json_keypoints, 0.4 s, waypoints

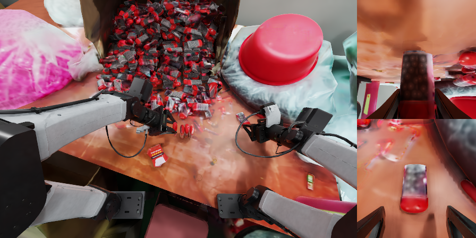R 289 -305 47, 66 25 -71, 34 -94 -1, 69. L 263 24 71, -2 -71 -71, 100 -2 0, 38. Camera 54 1 555, 45 1 -89, 0 -100 0
{"right": {"points": [210.3, -334.7, 132.7, 273.9, -263.1, 47.7, 304.2, -347.0, 46.5]}, "left": {"points": [265.6, 109.0, 155.7, 292.2, 23.6, 70.6, 234.5, 25.0, 70.8]}}

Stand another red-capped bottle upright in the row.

{"right": {"points": [231.5, -326.0, 104.4, 297.4, -255.8, 20.2, 325.5, -340.0, 18.7]}, "left": {"points": [265.4, 98.6, 142.9, 285.5, 15.6, 55.4, 238.6, 16.2, 56.6]}}
